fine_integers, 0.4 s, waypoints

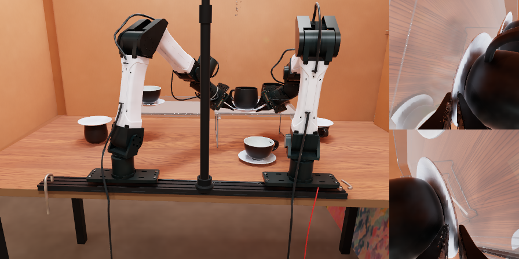R 348 -177 159, 53 62 -57, -40 -41 -82, 8. L 364 -78 159, 38 -72 -59, 25 -53 81, 8. Camera -806 8 443, 95 5 -31, 5 -100 0
34803,-17735,15900,-20588,7998,-3811,804,36419,-7840,15910,21560,5043,2819,788

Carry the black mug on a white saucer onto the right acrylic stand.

34752,-17520,15507,-20871,7834,-3833,274,36142,-8008,15194,21704,4729,2228,282
